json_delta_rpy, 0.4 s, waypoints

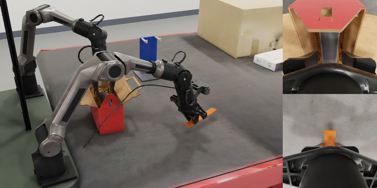R 521 -271 45, 30 9 -95, -32 95 -1, 23. L 250 -75 118, -5 -41 -91, 99 -12 -1, 47. Camera -63 -1136 692, 35 81 -47, 92 -40 0

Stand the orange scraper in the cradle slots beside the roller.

{"right": {"position": {"x": 7.4, "y": 87.6, "z": 55.3}, "rotation": {"roll": -16.4, "pitch": -16.2, "yaw": 26.8}, "grip": 0.12}, "left": {"position": {"x": 51.1, "y": 73.0, "z": 81.3}, "rotation": {"roll": -4.2, "pitch": -4.2, "yaw": 12.4}, "grip": 0.48}}
